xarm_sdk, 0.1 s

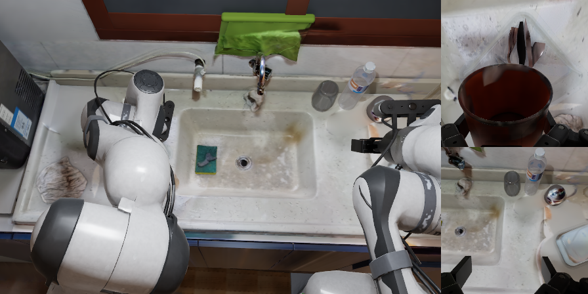R 345 -357 389, 45 -1 -89, 3 -100 2, 88. L 471 298 157, 7 34 -94, -99 10 -4, 86. Camera -14 -10 1171, 40 3 -92, 4 -100 -1
right.set_servo_cartesian([345.4, -357.1, 388.5, 178.6, -26.8, 2.3])
right.set_gripper_position(847)
left.set_servo_cartesian([470.7, 298.3, 156.6, -177.7, 20.2, -95.2])
left.set_gripper_position(827)

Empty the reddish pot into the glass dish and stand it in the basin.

left.set_servo_cartesian([474.9, 246.1, 163.8, -179.0, 10.9, -95.4])
left.set_gripper_position(436)
